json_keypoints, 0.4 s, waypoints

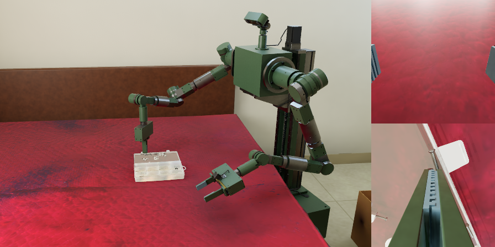R 552 -229 26, 1 8 -100, -60 -80 -7, 0. L 464 391 91, 93 -1 -38, -1 -100 1, 86. Camera 983 1618 874, -32 -88 -34, -94 34 0
{"right": {"points": [550.3, -238.9, 146.0, 558.0, -221.4, 27.1, 546.1, -237.4, 25.7]}, "left": {"points": [352.3, 392.4, 136.5, 463.2, 338.2, 91.9, 463.9, 444.2, 91.1]}}

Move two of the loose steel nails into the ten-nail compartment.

{"right": {"points": [552.1, -237.2, 142.7, 560.2, -220.0, 23.8, 548.3, -236.0, 22.3]}, "left": {"points": [353.3, 394.3, 139.6, 464.2, 340.2, 95.0, 465.0, 446.2, 94.3]}}
